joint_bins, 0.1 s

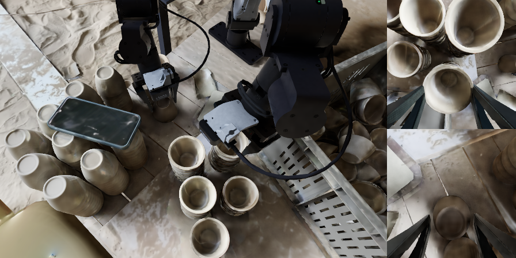R joints 50 135 108 -33 -13 -20, 337 253 28, 15 52 -84, 96 -28 0, 66. L joints 47 112 104 -69 17 49, 325 481 146, 36 -5 -93, -8 -100 2, 68. Camera 513 572 574, -30 -33 -89, -75 67 0

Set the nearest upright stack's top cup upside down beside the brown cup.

127 124 127 125 127 128 169 128 128 132 125 128 128 169
